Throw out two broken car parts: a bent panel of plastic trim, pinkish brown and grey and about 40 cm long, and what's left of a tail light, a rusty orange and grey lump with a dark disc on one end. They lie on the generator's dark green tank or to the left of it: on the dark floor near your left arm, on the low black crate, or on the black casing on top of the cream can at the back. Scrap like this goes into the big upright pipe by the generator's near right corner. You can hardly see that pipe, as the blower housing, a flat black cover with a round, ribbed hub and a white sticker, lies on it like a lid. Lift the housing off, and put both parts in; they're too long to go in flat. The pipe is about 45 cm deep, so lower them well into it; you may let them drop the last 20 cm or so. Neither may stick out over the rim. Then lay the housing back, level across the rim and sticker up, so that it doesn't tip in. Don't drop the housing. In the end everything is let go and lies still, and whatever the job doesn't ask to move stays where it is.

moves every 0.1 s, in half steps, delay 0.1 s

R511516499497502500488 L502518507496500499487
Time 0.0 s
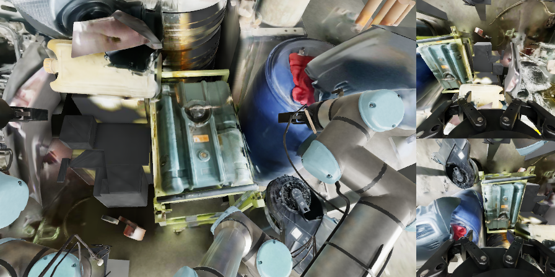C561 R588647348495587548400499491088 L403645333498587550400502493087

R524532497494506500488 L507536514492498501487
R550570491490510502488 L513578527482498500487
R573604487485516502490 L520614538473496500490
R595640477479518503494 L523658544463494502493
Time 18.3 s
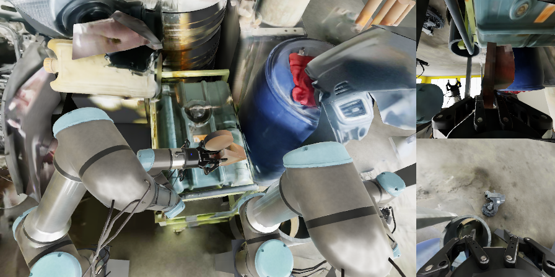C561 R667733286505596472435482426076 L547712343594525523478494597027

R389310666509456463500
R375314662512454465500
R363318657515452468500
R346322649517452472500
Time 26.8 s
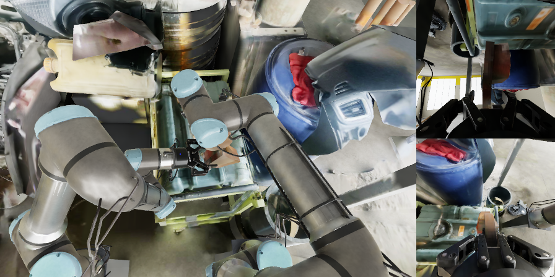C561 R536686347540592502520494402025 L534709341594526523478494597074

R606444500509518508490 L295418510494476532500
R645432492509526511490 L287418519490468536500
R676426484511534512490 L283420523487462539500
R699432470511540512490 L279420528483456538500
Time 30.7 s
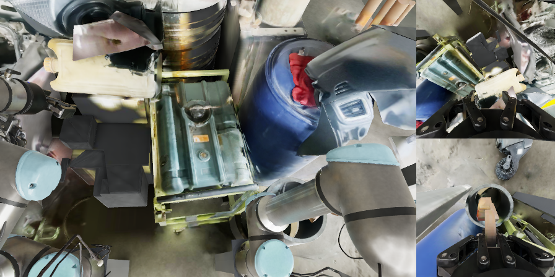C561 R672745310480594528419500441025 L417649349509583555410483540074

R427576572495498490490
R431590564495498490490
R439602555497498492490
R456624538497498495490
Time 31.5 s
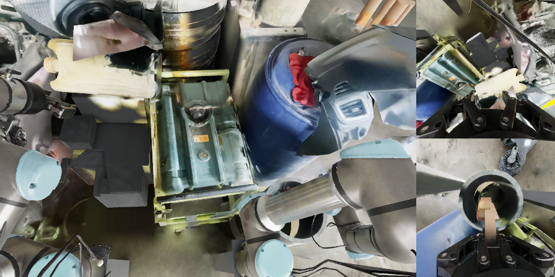C561 R661768322485595526420504440025 L417649349509583555410483540074

R492674501
R492674501
R496674502
R494674500
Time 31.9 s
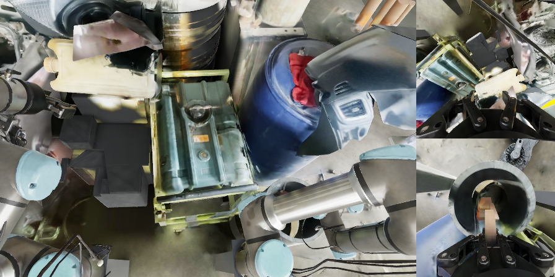C561 R660791322485595526420504440025 L417649349509583555410483540074

R494676500
R494676500
R494676500
R496676499
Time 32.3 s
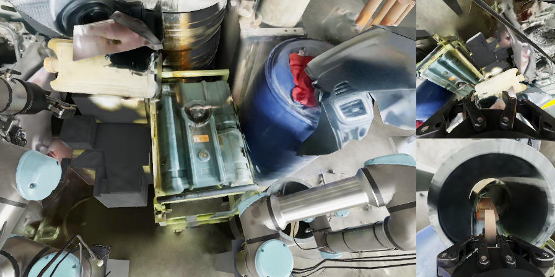C561 R660812322485595526420504440025 L417649349509583555410483540074

R496676499
R496672499
R494670500
R494650500
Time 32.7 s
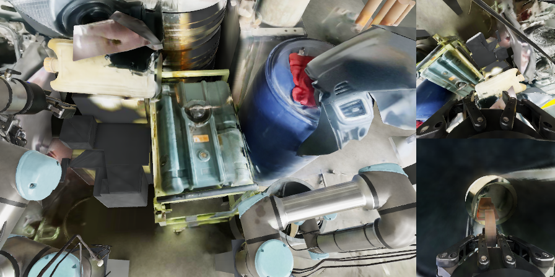C561 R660833322485595526420504440025 L417649349509583555410483540074

R494632500
R494608500
R496590499
R496562499
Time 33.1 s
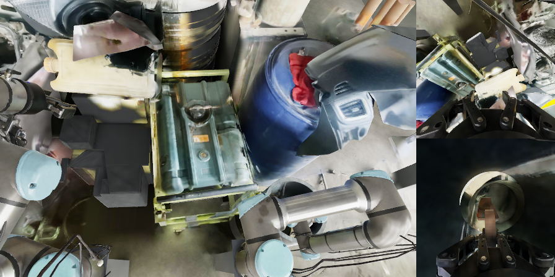C561 R660849322485595526420504440025 L417649349509583555410483540074

R496540499
R496522499500500500534
R497512500500500500534
R497504500500500500534
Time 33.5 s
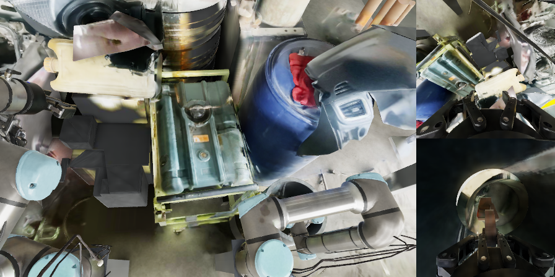C561 R660855322485595526420504440025 L417649349509583555410483540074

R497500500500500500534
R497498500500500500531
R497498500500500500516
hold
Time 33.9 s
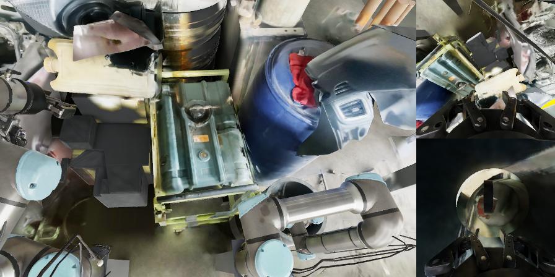C561 R660856322485596526420504440058 L417649349509583555410483540074

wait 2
R498496499
R497496500
R498496499
hold
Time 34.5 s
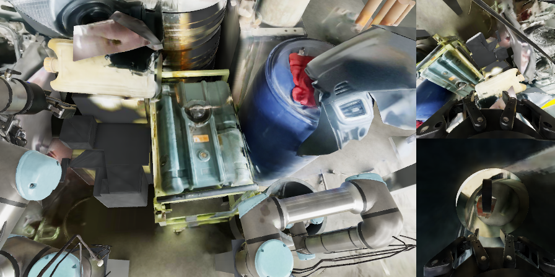C561 R659856322485596526420504440059 L417649349509583555410483540074

hold
R504478495
R508460491
R512422486
R513392482
R510350485
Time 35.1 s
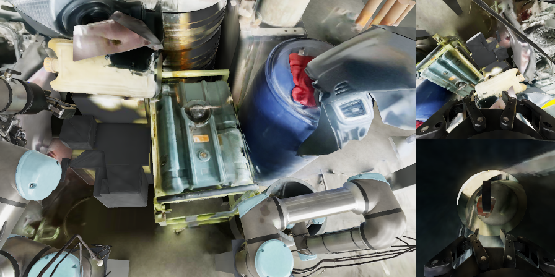C561 R660852321485595526420504440059 L417649349509583555410483540074

R506316490
R504290493
R501274496
R500280497
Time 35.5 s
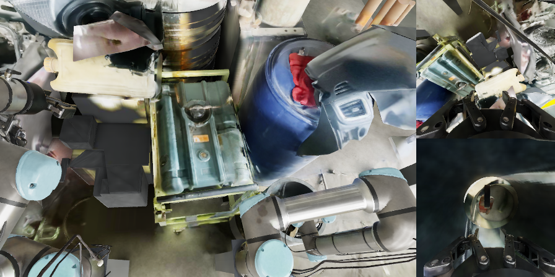C561 R661832320485595526420504440059 L417649349509583555410483540074

R497290497
R496326499
R496358499
R496406499
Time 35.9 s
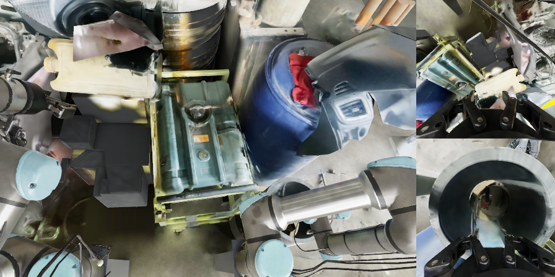C561 R661807319485595526420504440059 L417649349509583555410483540074

R496442499
R498468499
R498484499
R500492500
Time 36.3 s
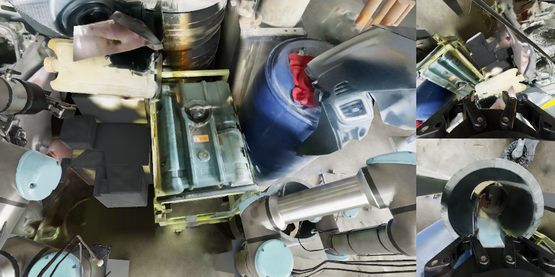C561 R661798319485595526420504440059 L417649349509583555410483540074

R500496500
hold
hold
R490480505500502503489
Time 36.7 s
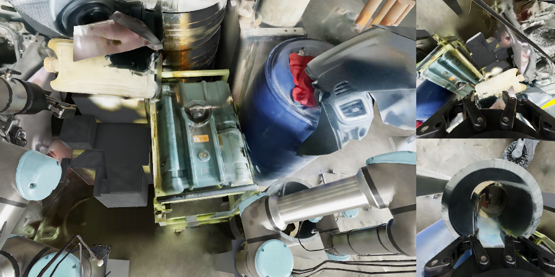C561 R661798319485595526420504440059 L417649349509583555410483540074

R478464510500504503489
R451430523498508506489
R424400535498510509490
R391372548498512511495
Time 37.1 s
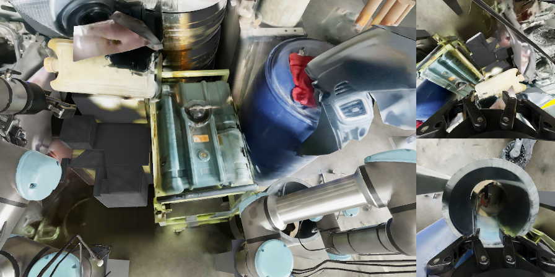C561 R658793320484595526419503441050 L417649349509583555410483540074

R365354557497512513500
R343348565497510513500
R327346567497508513500
R318350569497504513500
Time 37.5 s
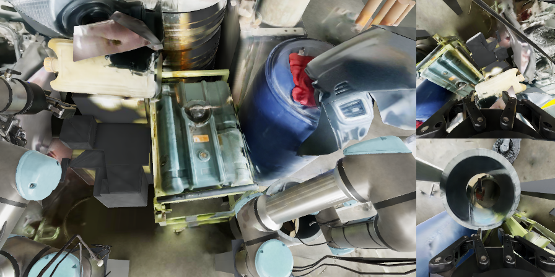C561 R644777327481595525416498445048 L417649349509583555410483540074

R312354572498500514500
R309358575498496514500
R310358581498492514500
R313356586501488514500
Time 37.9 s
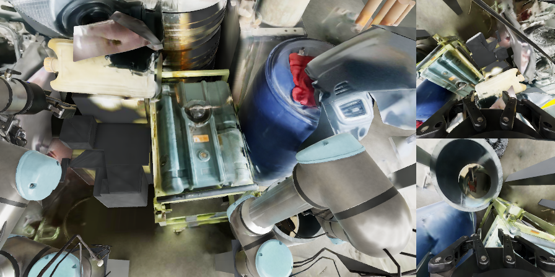C561 R622759336476594524416492446048 L417649349509583555410483540074

R318352593501484514500
R327348598502482513500
R331344602502480513500
R337340607502478513500
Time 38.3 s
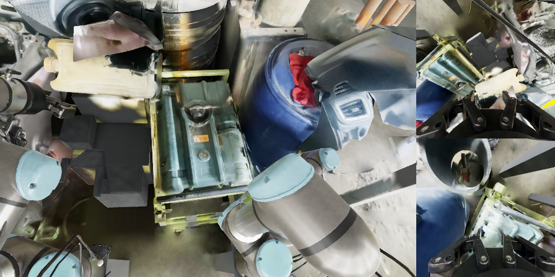C561 R601741348469592523420488441048 L417649349509583555410483540074

R342336611504476514500
R345334614504476514500
R348332614504476514500
R348332614504478514500
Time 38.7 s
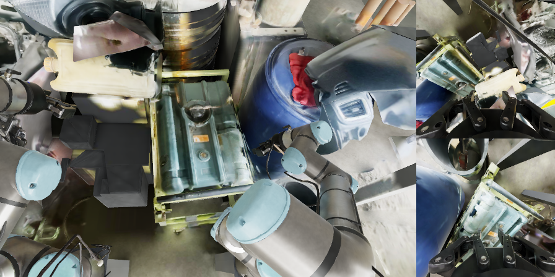C561 R582722361462590521427485433048 L417649349509583555410483540074

R348332614504478514500
R348334614504480517500
R345336614504480517500
R345338614503482518500
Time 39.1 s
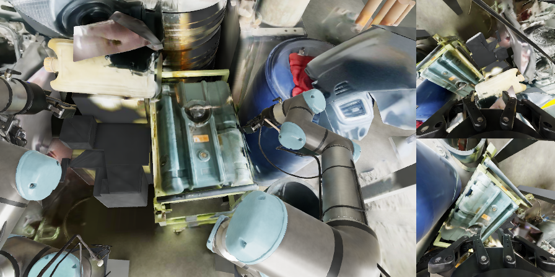C561 R564702375455587519435482426048 L417649349509583555410483540074

R342340614501482517500
R338344613500484518500
R335346613500484518500
R332350613499484520500
